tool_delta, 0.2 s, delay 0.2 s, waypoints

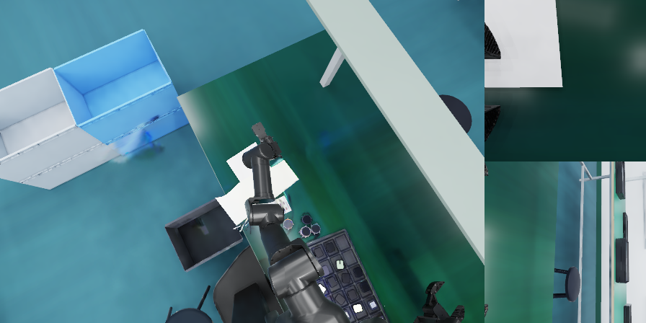R 866 1287 -232, 78 28 56, 58 2 -81, 105. L 103 1438 404, -10 98 18, 87 0 49, 42. Camera 1473, 0 97 24, 100 0 0

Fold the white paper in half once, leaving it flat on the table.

L496500510500500500499
